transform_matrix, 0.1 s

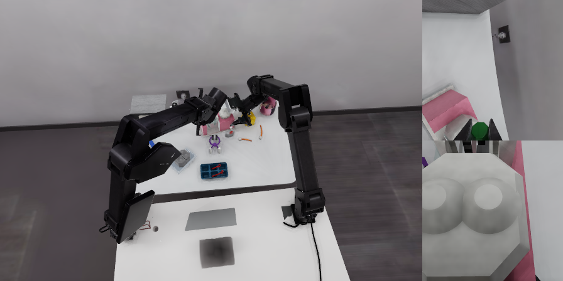R 448 -116 41, -13 70 -70, 98 19 1, 60. L 412 34 177, 63 21 -75, 78 -18 60, 11. Camera -115 12 931, 46 -3 -89, -10 -100 -2
right matrix: -0.143 0.981 -0.130 0.448 0.687 0.193 0.701 -0.116 0.713 0.011 -0.701 0.041; gripper: 0.060
left matrix: 0.013 0.776 0.631 0.412 0.961 -0.183 0.205 0.034 0.275 0.604 -0.748 0.177; gripper: 0.011

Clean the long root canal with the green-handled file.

right gripper: 0.019
left matrix: -0.018 0.752 0.659 0.416 0.954 -0.184 0.236 0.043 0.298 0.633 -0.715 0.202; gripper: 0.000
